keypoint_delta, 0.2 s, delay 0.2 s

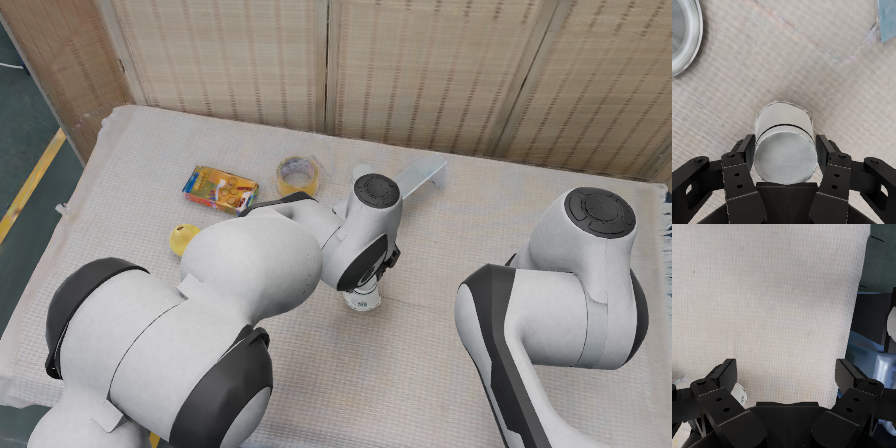R 274 802 287, 1 100 0, -8 0 -100, 85. L 73 1024 452, 0 100 0, 90 0 44, 53. Camera 1116, 2 87 49, 100 -2 0

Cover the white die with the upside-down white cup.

L512514500504499502496499498
